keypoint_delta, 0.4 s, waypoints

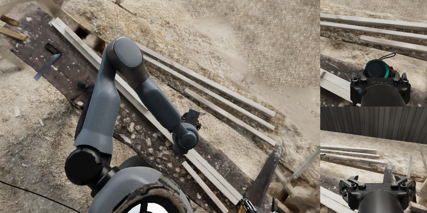R 408 1026 -92, 33 55 77, 92 -2 -39, 103. L 138 1113 225, 16 91 38, 93 0 -38, 70. Camera 1211, 0 97 25, 100 0 0

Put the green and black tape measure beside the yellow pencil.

L423500628457499521531499484
